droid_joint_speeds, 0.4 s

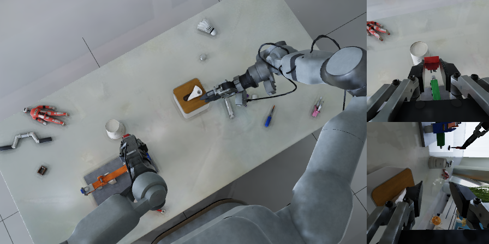R joints 24 35 -119 68 -48 34 56, 440 -248 190, 18 87 -47, 11 45 88, 43. L joints 26 -56 54 -113 -79 6 -77, 449 58 176, 71 1 -71, -4 -100 -5, 22. Camera 143 0 1365, 21 -12 -97, -48 -88 0

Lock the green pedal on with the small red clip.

[0.00, 0.00, 0.00, 0.00, 0.00, 0.00, 0.00, 0.57, 0.11, -0.07, -0.05, 0.10, 0.08, -0.11, 0.01, 1.00]
